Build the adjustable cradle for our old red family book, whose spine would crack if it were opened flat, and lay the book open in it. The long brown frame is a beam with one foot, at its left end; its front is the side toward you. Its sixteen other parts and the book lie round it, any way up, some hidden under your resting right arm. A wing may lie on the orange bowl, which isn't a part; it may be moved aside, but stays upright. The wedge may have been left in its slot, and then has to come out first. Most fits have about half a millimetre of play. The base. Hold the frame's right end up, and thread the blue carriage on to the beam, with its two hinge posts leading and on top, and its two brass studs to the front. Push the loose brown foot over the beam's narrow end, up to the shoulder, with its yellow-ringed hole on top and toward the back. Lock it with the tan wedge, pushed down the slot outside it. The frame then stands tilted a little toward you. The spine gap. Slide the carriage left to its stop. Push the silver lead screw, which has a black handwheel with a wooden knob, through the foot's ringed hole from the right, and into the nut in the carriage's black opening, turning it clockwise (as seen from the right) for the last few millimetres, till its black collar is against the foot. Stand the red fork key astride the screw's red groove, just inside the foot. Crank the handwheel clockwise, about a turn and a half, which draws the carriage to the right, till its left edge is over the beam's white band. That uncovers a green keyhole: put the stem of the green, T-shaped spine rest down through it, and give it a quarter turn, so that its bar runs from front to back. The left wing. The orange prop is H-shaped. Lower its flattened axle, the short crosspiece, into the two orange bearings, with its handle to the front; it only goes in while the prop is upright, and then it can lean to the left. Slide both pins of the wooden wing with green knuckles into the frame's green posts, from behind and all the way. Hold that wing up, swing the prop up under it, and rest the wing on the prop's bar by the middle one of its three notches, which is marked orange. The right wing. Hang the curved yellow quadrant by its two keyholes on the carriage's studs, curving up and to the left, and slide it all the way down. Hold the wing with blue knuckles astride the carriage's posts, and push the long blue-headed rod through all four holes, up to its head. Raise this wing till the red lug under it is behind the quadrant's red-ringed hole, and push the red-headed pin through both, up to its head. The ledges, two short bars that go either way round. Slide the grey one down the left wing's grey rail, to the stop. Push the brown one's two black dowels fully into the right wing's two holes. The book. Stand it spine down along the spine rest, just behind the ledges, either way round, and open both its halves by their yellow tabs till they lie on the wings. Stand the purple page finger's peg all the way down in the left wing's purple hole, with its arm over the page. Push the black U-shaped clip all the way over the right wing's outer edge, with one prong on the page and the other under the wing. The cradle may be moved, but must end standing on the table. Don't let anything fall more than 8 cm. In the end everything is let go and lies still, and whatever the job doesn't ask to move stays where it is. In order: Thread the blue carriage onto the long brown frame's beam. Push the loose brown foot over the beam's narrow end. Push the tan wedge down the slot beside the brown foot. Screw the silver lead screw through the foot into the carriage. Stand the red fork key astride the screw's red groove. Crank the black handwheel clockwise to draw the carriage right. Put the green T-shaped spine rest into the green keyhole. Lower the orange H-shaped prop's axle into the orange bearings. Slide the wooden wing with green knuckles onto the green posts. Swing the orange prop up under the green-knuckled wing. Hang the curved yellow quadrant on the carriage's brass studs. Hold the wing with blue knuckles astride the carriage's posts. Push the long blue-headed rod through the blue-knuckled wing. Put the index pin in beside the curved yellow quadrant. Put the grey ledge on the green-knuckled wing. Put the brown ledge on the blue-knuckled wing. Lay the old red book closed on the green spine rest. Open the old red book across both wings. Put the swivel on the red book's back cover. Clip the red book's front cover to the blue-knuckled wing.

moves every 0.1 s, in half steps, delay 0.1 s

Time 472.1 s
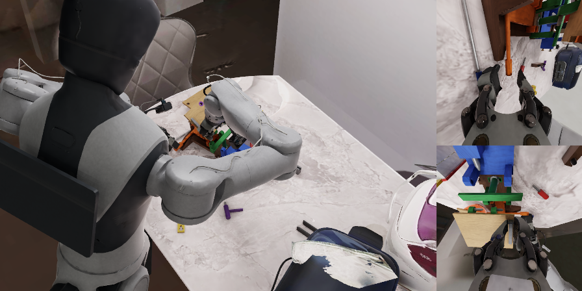C546 R491822575482592534438516423011e538748484 L464842578576564485548430447033e355760559

L508510498
L506510498
Re498512498 L508510498
Re498512498 L506506496
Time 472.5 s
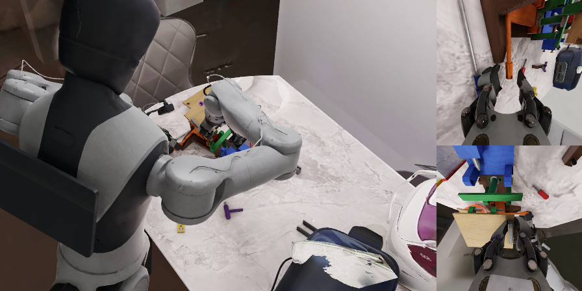C546 R491822575482592534438516423011e538748484 L466844578576564485548430447033e357761559

hold
hold
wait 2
L498500500500500498495
L498500500500500498495
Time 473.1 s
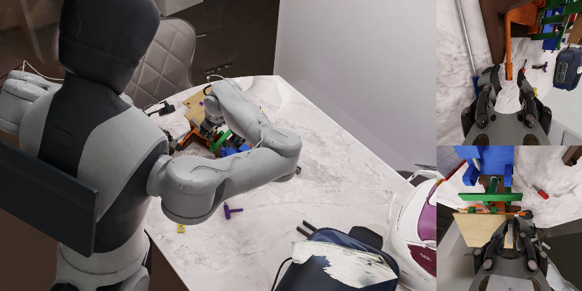C546 R491822575482592534438516423011e538749484 L466845578576563485548430447032e357761559

L498502502500500500495
L500500502500500500495
L500500500500500500495
L500500500500500500495
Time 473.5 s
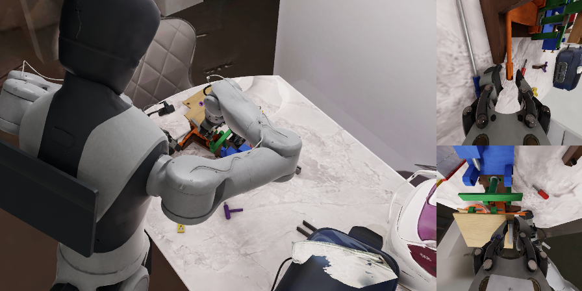C546 R491822575482592534438516423011e538749484 L466845578576563485548430448025e357761559

L500500500500500500495
L500498500500500500495
L502498500500500500495
L502498500500500500495
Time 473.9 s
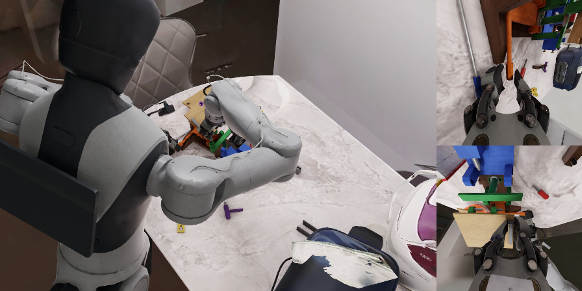C546 R491822575482592534438516423011e538749484 L466845578576563485548430448019e357761559

L502498500500500500495
L502498500500500500495
L502498500500500500495
L500498500500500500495
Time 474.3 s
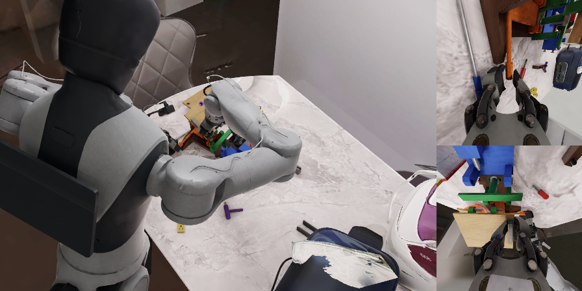C546 R491822575482592534438516423011e538749484 L466845578576563485548430448014e357761559

L500498500500500500495
L502498500500500500508
hold
hold
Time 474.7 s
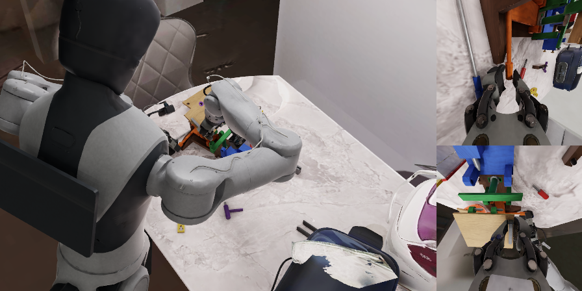C546 R491822575482592534438516423011e538749484 L466845578576564485548430448014e357761559

hold
R508512498
R516522495502500498490
R512518495
R506514494
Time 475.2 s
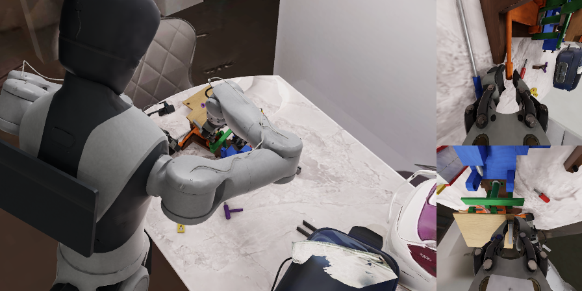C546 R493824575483592534438517423011e538750483 L466845578576564485549430448014e357761559

R502512498
R500510494
R498506494
R496502494
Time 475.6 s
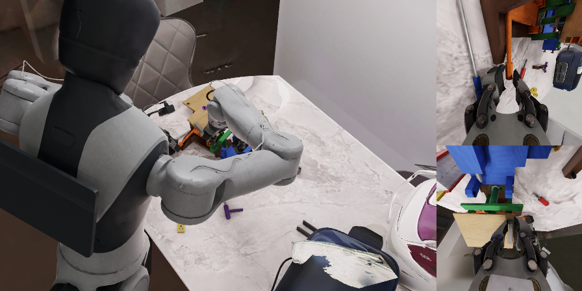C546 R494826574483592534438517423011e538751482 L466845578576564485549430448014e357761559

R494500494
R496502494
R496504496
R496504496
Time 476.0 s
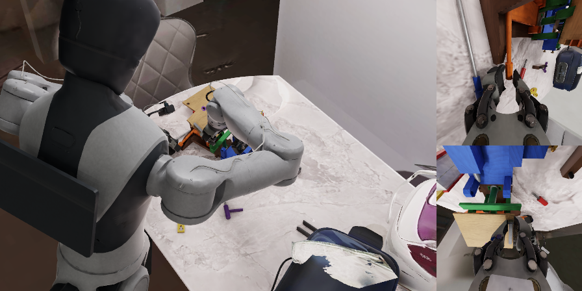C546 R493826573483592534438517423011e539751482 L466845578576564485549430448014e357761559

R494504496
R494502496
R494502494
R494500494
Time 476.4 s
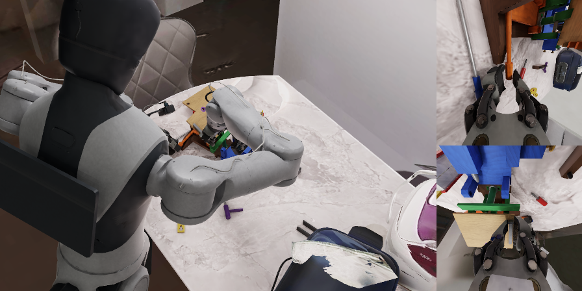C546 R493826573483592534438517423011e539751481 L466845578576564485549430448014e357761559

R496502494
R496502494
R496504492
R496504494
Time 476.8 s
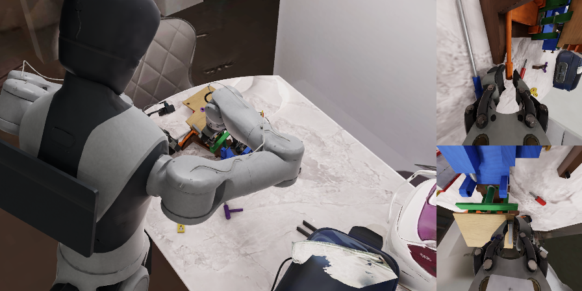C546 R492826572483592535438517423011e539751481 L466845578576564485548430448014e357761559

R494504494
R494504494
R494504494
R496502494
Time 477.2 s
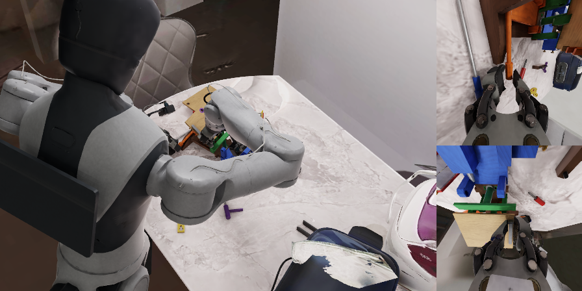C546 R492826572483592535438517424011e539751481 L466845578576564485548430448014e357761559

R496502494
R496504496
R498502498
R498502498
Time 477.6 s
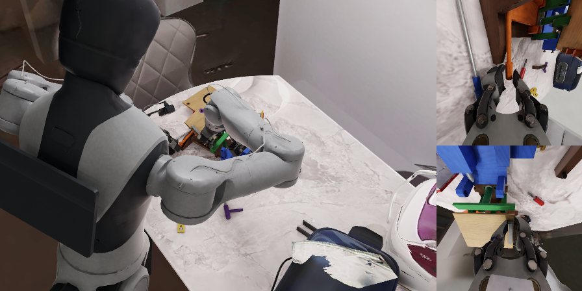C546 R491826571483592535438517423011e539751481 L466845578576564485548430448014e357761559

R498502498
R498502498
R498502498
R498502498
R498502498
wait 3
R496502496
R494502494498498500490
R494504492
R493504490
R491504490
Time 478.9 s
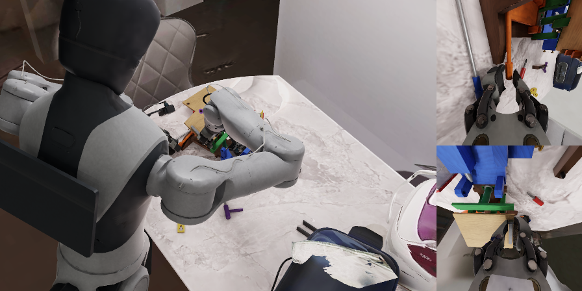C546 R491827571483592534438517423011e539751481 L466845578576564485548430448014e357761559

R492504492
R492504492
R491504490
R491504490
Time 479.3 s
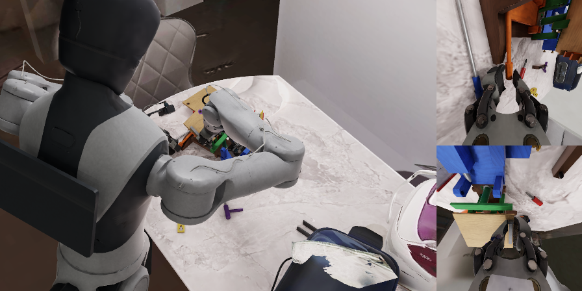C546 R490827570483592534438517423011e539751480 L466845578576564485548430448014e357761559

R494504494
R496502494
R496502496
R496502496
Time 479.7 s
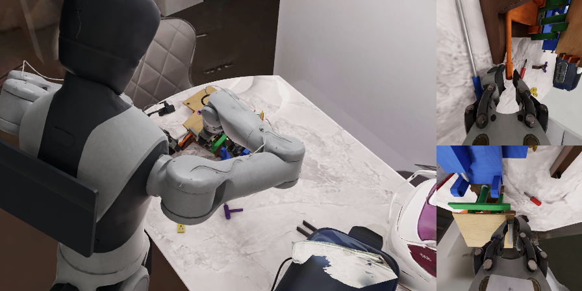C546 R490827569483592534438517423011e540751480 L466845578576564485548430448014e357761559

R498502498
R498502498
R498502498
R498502498
R498502498
R498502498
R498502498
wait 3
R498502498500500502490 L500488498498500496500
R498502498502500506490 L502474496494502492500
R500502498504500506490 L504468494491502488500
R500502496504500506490 L506468492491502488500
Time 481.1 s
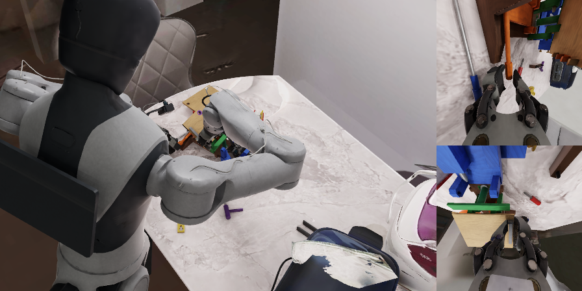C546 R490827569481592535438516423011e540752479 L466842577578561483546427449015e356761559

R500502496504498506490 L507470490493502490500
R500502498502498506490 L509470487493502490508
R500502498502500506490 L511470485491502488500
R500502498504500506490 L513472483491502488500
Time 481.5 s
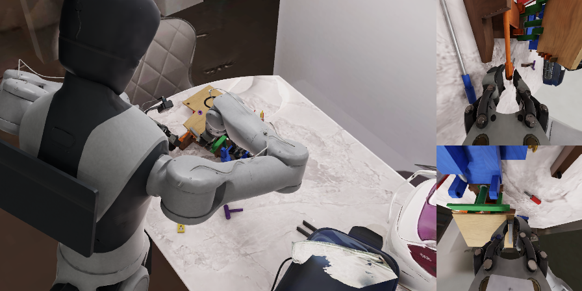C546 R490827569477590537438516423011e541752477 L467836576581554479540421453015e355760559

R500502498504498506490 L511478483494502492500
R500502496504498506490 L509482483494502492500
R500500498504500506490 L511482483494504492500
R500500498504500504490 L511486483494502492500
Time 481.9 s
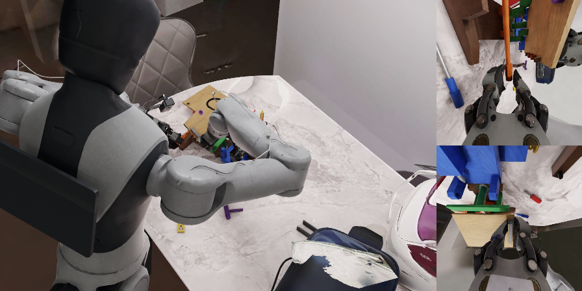C546 R490827569474588540438516423011e542753475 L470831573585548476534417456015e354760558

R500502498 L511486483494502492500
R500500498502498502490 L513486481492502492500
L515488479492504492500
L513492481494502494500
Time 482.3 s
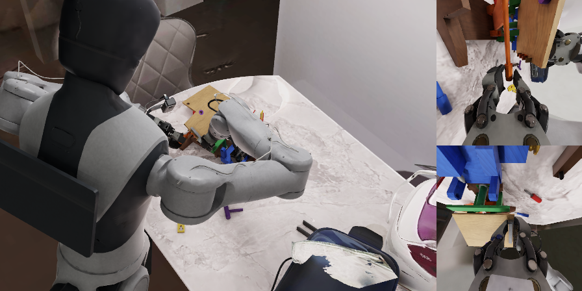C546 R490827569472587541438516423011e543753473 L472828570587542473529413460015e355761558

L506498492
L506498492498502496500
L507496490496502496500
L506498492496500496500
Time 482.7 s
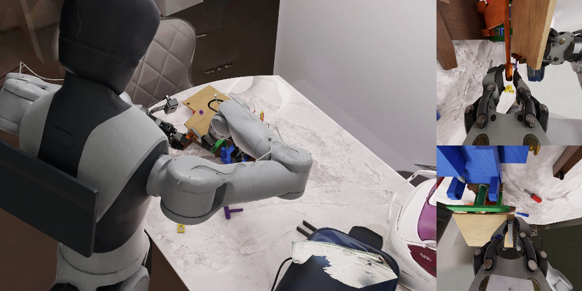C546 R490827569472586542438517423011e543753473 L475826568588538471526411462015e356762558

L506500492e501514490
L508500492496500496500
L508498492
L502502494
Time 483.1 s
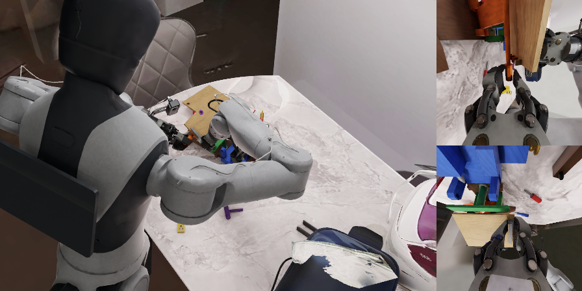C546 R490827569472586542438517423011e543753473 L476825567589535470523410464015e357764557

hold
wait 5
R498502500494502494490 L502500498
R496502502489502491490 L504498498500500498500
R496502502489502487490
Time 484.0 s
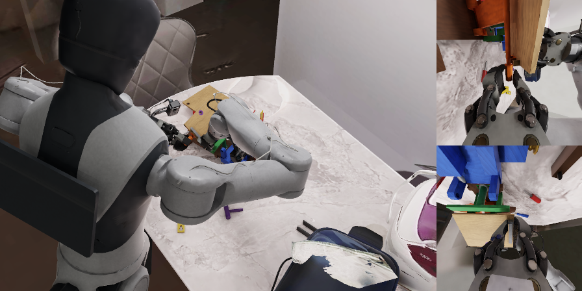C546 R490827569474588539438516423011e542753475 L477825566589534470523409464015e357765557

R496502504489504487490 L502500502
R496502504489502487490
R496502504489502487490
R496502504493502490490
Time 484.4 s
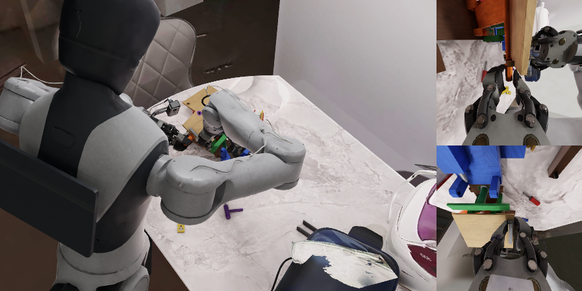C546 R490827569483593533438516423011e539752480 L477825566589534470522409464015e357765556

R496502504
R496502502 L504498500
R496502502 L504498500
R496502502 L504498500
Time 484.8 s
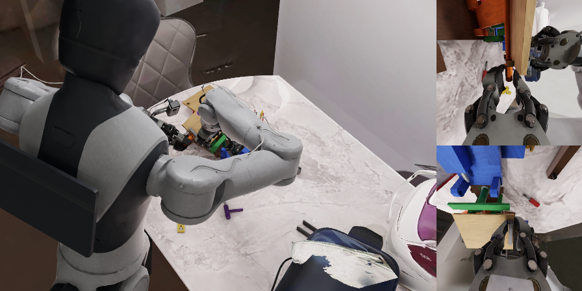C546 R490827569486594531438516423011e538751482 L477826566589534470522409464015e357765556

R496502502 L504498500
R496502502
R496502502
R496502502
R496502502
R496502502
R496502502
R496502502
R498502502500500500519 L502498500500500500519
R500500500500500500519 L500500502500500500519
R502500500500500500515 L500500502500500500512
R506496506
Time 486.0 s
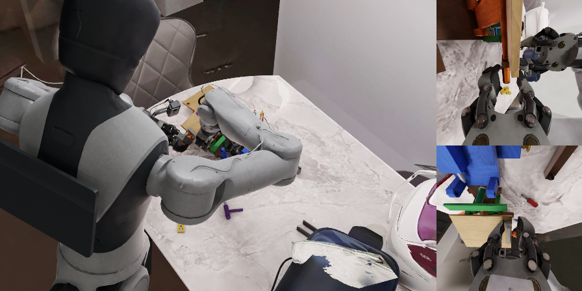C546 R489828568485594530439515422028e538751482 L477826566589534470522409465032e357765556

R506496508
R506496508
R506496508
R506496508
R506496508
R506496508
R504496506
R504496504
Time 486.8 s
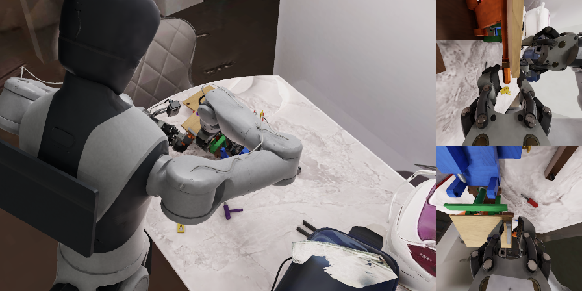C546 R489828568485594530439515422029e538751482 L477826566589534470522409465033e357765556

R502496504
R502496504
R502496504
R502496504
R502496504
R502496504
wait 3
R504482496 L476488507502500500508
R505466488 L455476516502502500508
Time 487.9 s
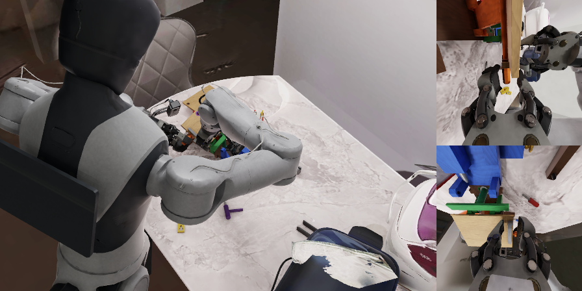C546 R489827568486594530439516423029e539751482 L476825566589534470522409464034e356764557

R527460477 L450458509510512497505
R548466465 L460444496518522495500
R548476469 L474450493516520497500
R550484469e526502455 L478460493514520497500
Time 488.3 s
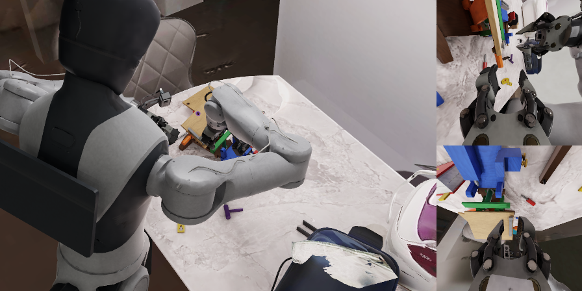C546 R495820564486594531439516423029e543748476 L467817567586535464517412456040e350759557

R556486465e525504449 L477462487516524495500
R556492465 L482466491516520497500
R556492463 L485470487516520497500
R558490461 L485470483516522495500
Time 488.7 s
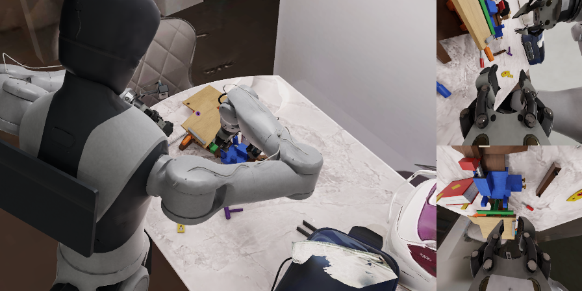C546 R506817558486594531439516423029e548747467 L462810565581538454508417445040e348754559

R556488467 L487474485514520497500
R531492482 L487478481518524497500
R508496494 L487476475522530495500e502498502
R496498498 L488480471524532495500e504502502
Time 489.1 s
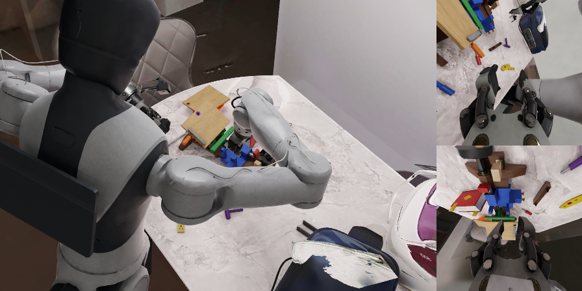C546 R514816553486594531438516423029e551745460 L459806561572542446495425435040e348752560

L492484466522532495500
L496492462522532495500
L498494464522532493500
L500498462522532495500
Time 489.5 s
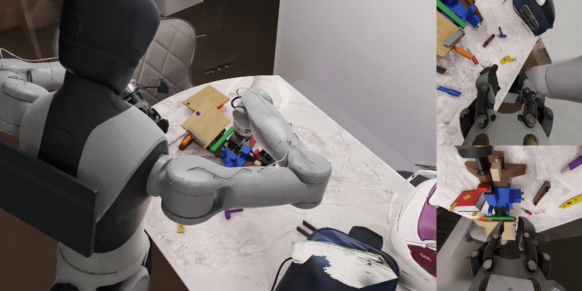C546 R514816553486594531438516423029e551745460 L457804554560550438476437426040e349751561

Re498510498 L500500462524532495500
Re498510498 L502502458522534495500
R500504496 L502506458522532497500
R500506496 L502508458522532495500
